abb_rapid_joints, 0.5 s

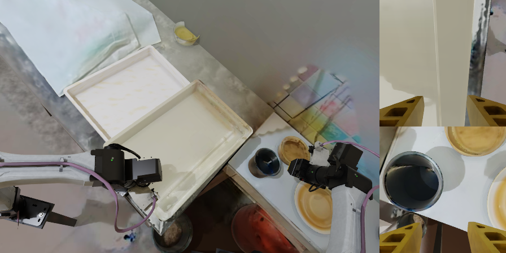R joints -16 87 82 -62 -4 -9, 338 -483 200, 40 -5 -92, -11 -99 0, 42. L joints -68 102 89 -64 -7 54, 161 51 148, 21 -17 -96, -82 51 -26, 38. Camera 0 1 884, 48 -8 -87, 23 -95 22
T_ROB_R: MoveAbsJ [-15.6,86.9,81.9,-61.8,-3.6,-8.6], vmax, fine, tool0;
T_ROB_R: g_MoveTo 41.9;
T_ROB_L: MoveAbsJ [-68.5,102.2,89.3,-63.5,-7.4,54.4], vmax, fine, tool0;
T_ROB_L: g_MoveTo 38.4;

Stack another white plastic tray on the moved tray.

T_ROB_R: MoveAbsJ [-15.6,86.8,82.1,-61.7,-3.9,-8.5], vmax, fine, tool0;
T_ROB_R: g_MoveTo 42.1;
T_ROB_L: MoveAbsJ [-68.5,101.9,89.0,-63.4,-7.2,54.4], vmax, fine, tool0;
T_ROB_L: g_MoveTo 33.6;
